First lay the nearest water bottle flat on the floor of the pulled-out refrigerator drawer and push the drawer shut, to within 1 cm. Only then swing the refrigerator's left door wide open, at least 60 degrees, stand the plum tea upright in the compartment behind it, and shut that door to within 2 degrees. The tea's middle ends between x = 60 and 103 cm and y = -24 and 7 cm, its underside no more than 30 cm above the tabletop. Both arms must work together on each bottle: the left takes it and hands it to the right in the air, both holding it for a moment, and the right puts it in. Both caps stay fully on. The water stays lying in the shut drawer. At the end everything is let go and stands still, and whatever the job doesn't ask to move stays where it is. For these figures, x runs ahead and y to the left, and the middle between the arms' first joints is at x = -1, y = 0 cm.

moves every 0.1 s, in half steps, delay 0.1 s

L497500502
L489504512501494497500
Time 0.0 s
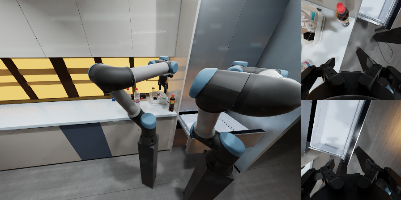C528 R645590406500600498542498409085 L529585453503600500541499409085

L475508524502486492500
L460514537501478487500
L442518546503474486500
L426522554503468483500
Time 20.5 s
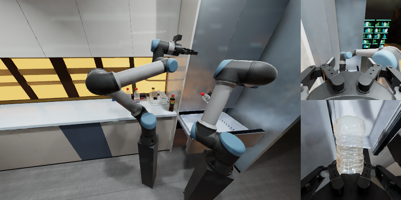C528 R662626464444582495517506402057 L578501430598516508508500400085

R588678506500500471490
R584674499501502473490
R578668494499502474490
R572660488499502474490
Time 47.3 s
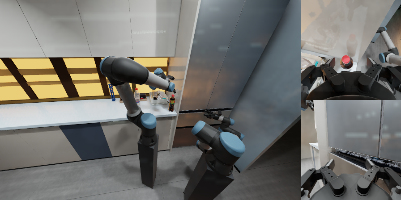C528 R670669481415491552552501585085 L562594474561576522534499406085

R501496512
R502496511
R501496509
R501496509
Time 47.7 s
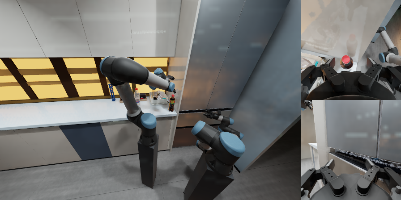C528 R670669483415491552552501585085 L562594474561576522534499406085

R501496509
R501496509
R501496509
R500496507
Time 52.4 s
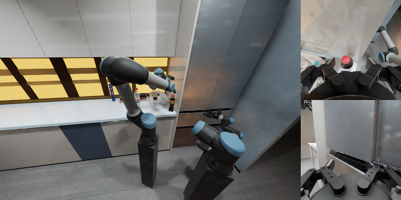C528 R670668481415491552552500585085 L562594474561576522534499406085

R499498474
R500500471
R498500465
R497500463
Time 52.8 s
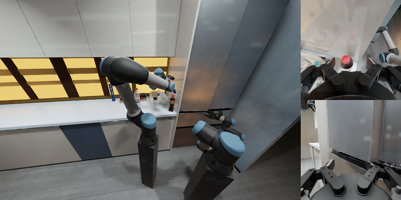C528 R670668477415491552552500585085 L562594474561576522534499406085

R497500463
R498500465
R498500475
R497500478
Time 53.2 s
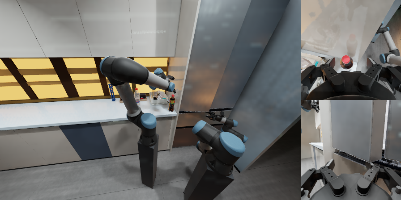C528 R671668472415491552552500585085 L562594474561576522534499406085

R496500476
R496500472
R495500474
R494500477
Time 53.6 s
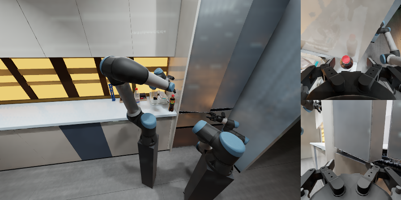C528 R671667468415492552552500585085 L562594474561576522534499406085

R496500479
R494500480
R495500482
R494500484
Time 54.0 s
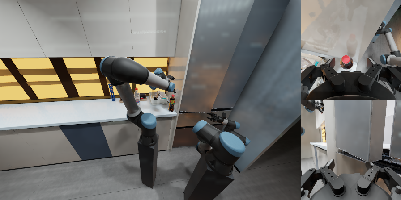C528 R670667465415492552552500585085 L562594474561576522534499406085

R496500486
R496500486
R496500486
R496500491
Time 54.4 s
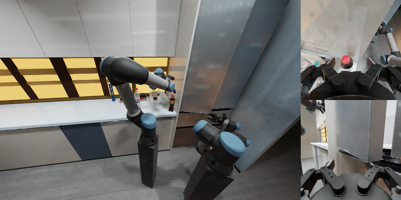C528 R670667462415492552552500585085 L562594474561576522534499406085

R496502498
R497504499
R497506502
R499506503
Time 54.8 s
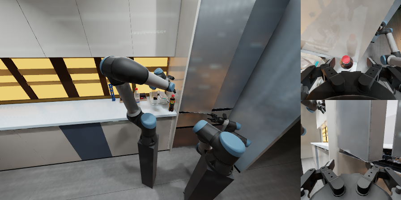C528 R670668462415492552552500585085 L562594474561576522534499406085

R498508504
R499506503
R498506504
R501506504
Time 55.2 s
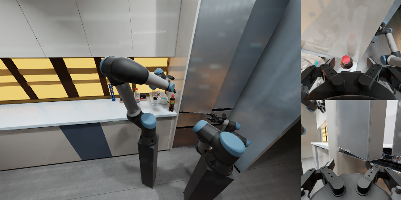C528 R670668463415491552552500585085 L562594474561576522534499406085

R499508506
R501508504
R498506504
R501506504
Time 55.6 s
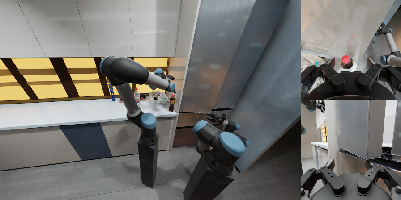C528 R670669463415491552552500585085 L562594474561576522534499406085

R498504504
R499504503
R498500501
hold
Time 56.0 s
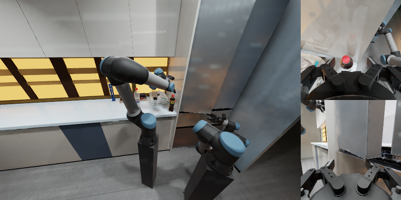C528 R670670464415491552552500585085 L562594474561576522534499406085

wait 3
R501502512500496500500
R504502524500494500500
R507500532500492500500
R507500532500492500500
R507500532500492500500
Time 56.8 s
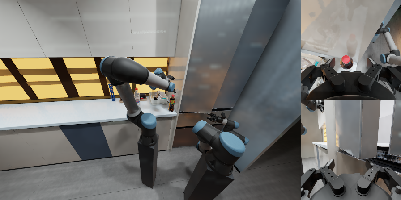C528 R671670468413491548549500587085 L562594474561576522534499406085

R507500532500492500500
R507500529500492500500
R506496520
R503492512
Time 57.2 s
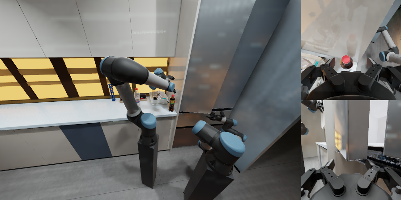C528 R672670474411491544544500590085 L562594474561576522534499406085

R501476504
R499462503
R500424500
R499398498498498497500
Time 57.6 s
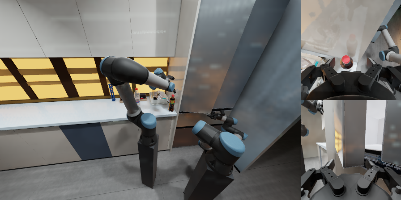C528 R673663474411491544544500590085 L562594474561576522534499406085

R501378497
R501378497497496495500
R501378497
R501378497498496494500
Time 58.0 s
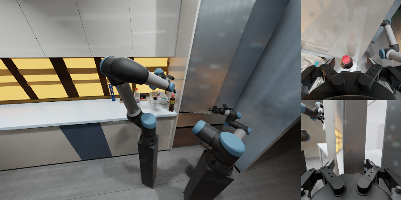C528 R673641474410494543543500590085 L562594474561576522534499406085

R499380496
R501378494498496494500
R499378496
R502378496497496495500
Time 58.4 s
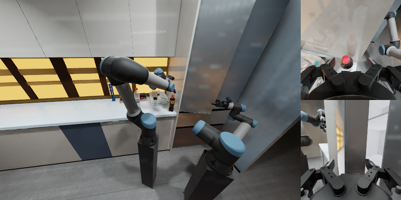C528 R673619473409497541541500591085 L562594474561576522534499406085

R501380497
R501378494497496495500
R497422485
R497466473
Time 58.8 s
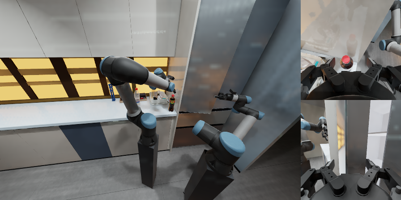C528 R673601473408500540540500592085 L562594474561576522534499406085

R497502466
R499502474
R499504474
R498504472
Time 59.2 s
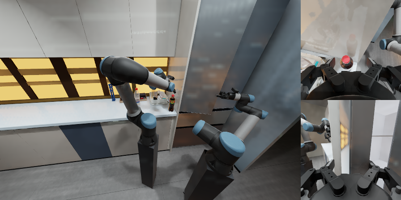C528 R672598468408501539539500592085 L562594474561576522534499406085

R497506466
R497504466
R498506465
R498506465
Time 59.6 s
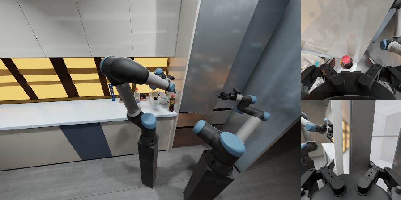C528 R672598462408501539539500592085 L562594474561576522534499406085

R498506465
R498504468
R496504469
R495506467
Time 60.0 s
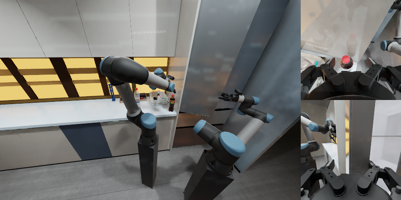C528 R671598456408501539539500592085 L562594474561576522534499406085

R494506466
R494506466
R492504467
R492506467
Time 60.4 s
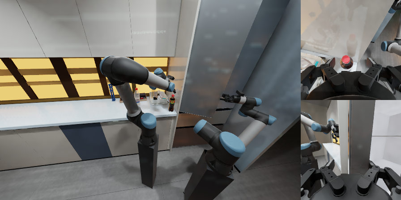C528 R669598450408501539539500592085 L562594474561576522534499406085

R492506467
R493506468
R493504468
R492504469
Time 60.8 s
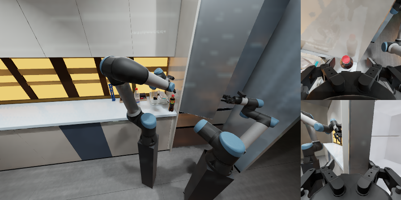C528 R668598445408501539539500592085 L562594474561576522534499406085

R491504468
R491504468
R489504466
R488504467
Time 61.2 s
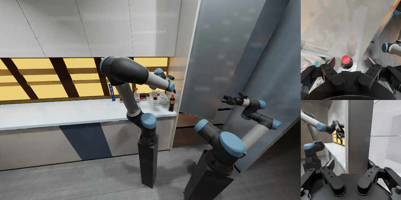C528 R666598439408501539539500592085 L562594474561576522534499406085

R488504467
R490504471
R490504471
R487506470
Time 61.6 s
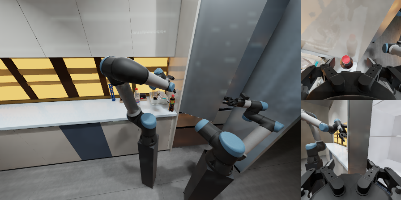C528 R664598434408501539539500592085 L562594474561576522534499406085

R486504468
R484504469
R486504471
R484504469
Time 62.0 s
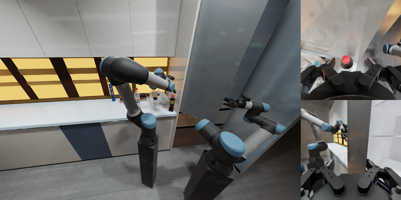C528 R661598429408501539539500592085 L562594474561576522534499406085

R486504468
R487504470
R484504472
R482502473
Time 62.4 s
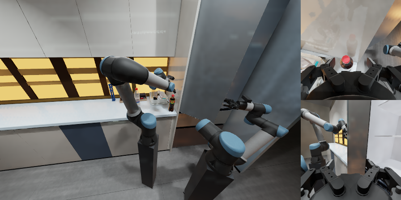C528 R658598423408501539539500592085 L562594474561576522534499406085

R481502472
R484504472
R481504472
R481504472
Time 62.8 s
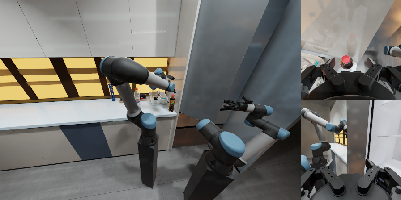C528 R655598418408501539539500592085 L562594474561576522534499406085

R481502472
R482502473
R481502474
R481504474
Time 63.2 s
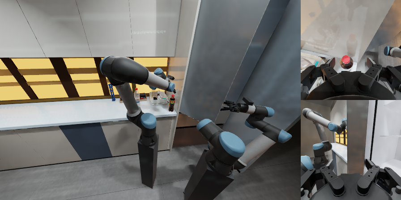C528 R651598414408501539539500592085 L562594474561576522534499406085

R479504476
R479502476
R478502474
R478502474
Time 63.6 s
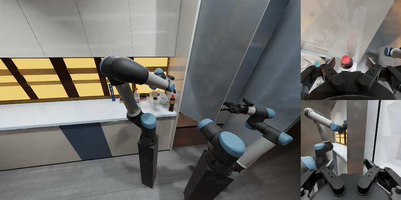C528 R647598410408501539539500592085 L562594474561576522534499406085

R478502474
R480502477
R478502478
R477502479
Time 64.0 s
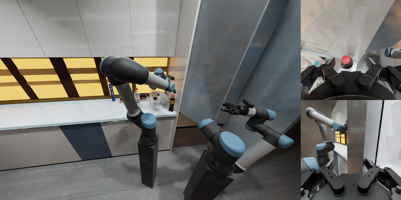C528 R643598405408501539539500592085 L562594474561576522534499406085

R474502476
R474502476
R476502478
R476502478
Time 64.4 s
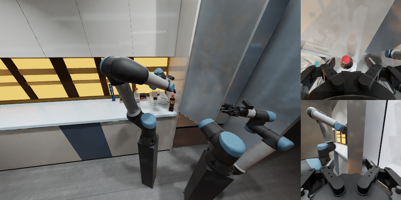C528 R638598401408501539539500592085 L562594474561576522534499406085

R476502478
R477502479
R496492493
R516482506
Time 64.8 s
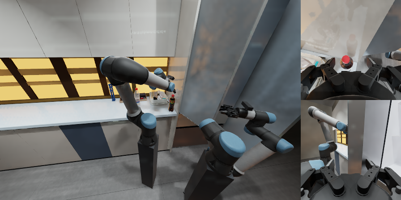C528 R634598398408501539539500592085 L562594474561576522534499406085

R546458479501498502500
R562440445501494502500
R574428420500492500500
R574428420500490500500
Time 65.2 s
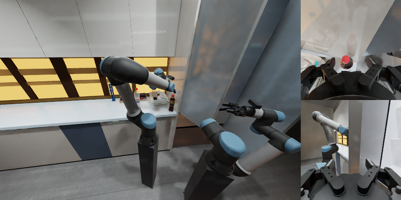C528 R644589391407500536536500593085 L562594474561576522534499406085

R575430418500492500500
R575430418500490500500
R575430418500492500500
R574428420500490500500
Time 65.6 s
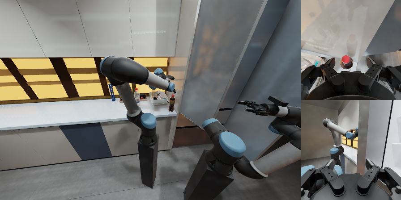C528 R656578378405500532532500595085 L562594474561576522534499406085

R573430418498492501500
R573430418498490501500
R574430417500492500500
R574430420500490500500
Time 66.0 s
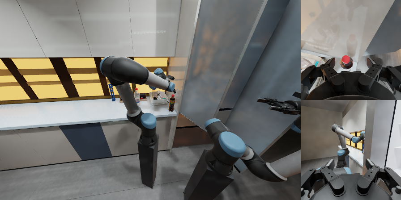C528 R671563362403500525525500597085 L562594474561576522534499406085

R548456449
R519482478
hold
hold
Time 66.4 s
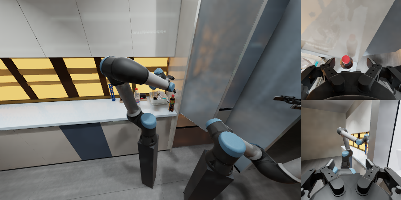C528 R677558355403500523523500597085 L562594474561576522534499406085

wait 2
L501512504499498503500
L498524508499498506500
L498532511497498507500
L498532511499498506500
L498532511499498506500
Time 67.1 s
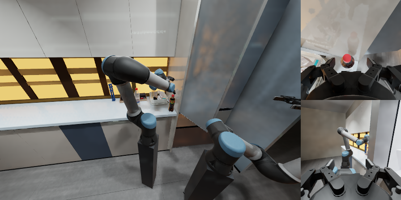C528 R677558355403500523523500597085 L561599475558578521536499407085

L499532513
L500524507498500504500
L502524506
L503526505500498500500
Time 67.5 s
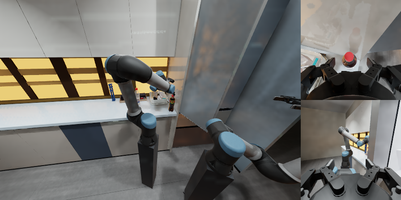C528 R677558355403500523523500597085 L561603477557580521536499407085

L506534508
L504534509503498498500
L503534508
L503534508
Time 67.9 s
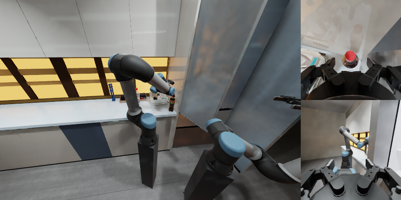C528 R677558355403500523523500597085 L562609478557579523537500407085

L503524505
L505522504501500494500
L507524503502500492500
L508534502503500491500
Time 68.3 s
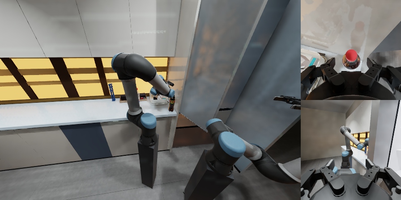C528 R677558355403500523523500597085 L563613479559577524537500407085

L509534503503500491500
L509534503503500491500
L509532503503500491500
L506524501501500494500
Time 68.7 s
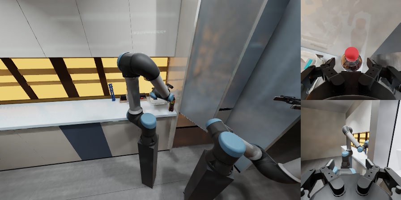C528 R677558355403500523523500597085 L564619480563573526537500407085

L506524501501500494500
L508526502503500493500
L509534503503500491500
L509534503503500491500
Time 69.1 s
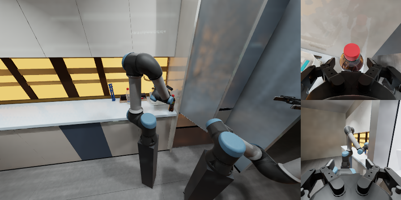C528 R677558355403500523523500597085 L566624481567569527537501407085

L508534502503500491500
L510532501503500491500
L507524500501500494500
L504512499
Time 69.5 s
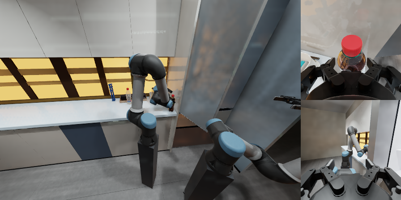C528 R677558355403500523523500597085 L567629481570565529537500407085

hold
L500502500499500498460
L500500500500500500460
L502500499500500500460
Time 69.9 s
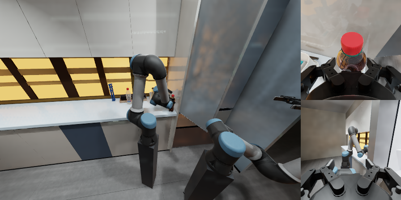C528 R677558355403500523523500597085 L567630481570565528538500407067

L502500499500500500460
L502500499500500500460
L502500499500502500460
L502500499500502500460
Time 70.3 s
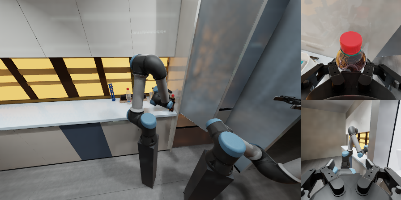C528 R677558355403500523523500597085 L567629481570565528538500407061

hold
hold
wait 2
L498462479500502500490
L498424461500506500490
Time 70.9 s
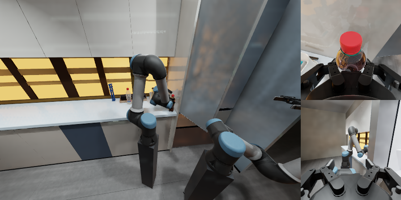C528 R677558355403500523523500597085 L567629481570565528537500407061

L493404425502512499490
L491414403502518499490
L490424384502520499490
L493422385499520498490
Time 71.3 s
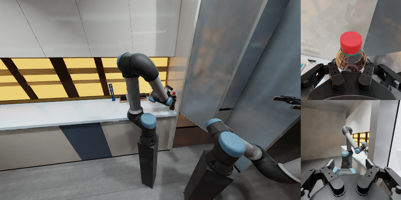C528 R677558355403500523523500597085 L566615467572565522530500405061

L501424386499518498490
L505422389502518499490
L518424390502518499490
L523422391502516499490
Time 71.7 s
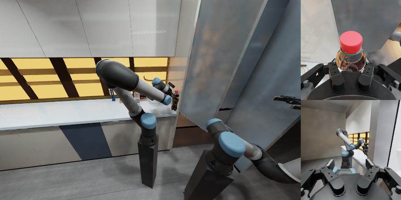C528 R677558355403500523523500597085 L566601447574565514518500402061

L534424393499516498490
L540420394502514499490
L545422395502514499490
L545420395502514499490
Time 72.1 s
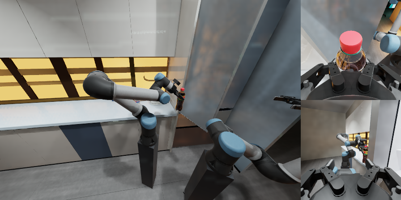C528 R677558355403500523523500597085 L573586425575566506508500400060

L547420397501514497490
L547418397499514498490
L547418394499514498490
L545418395499514498490
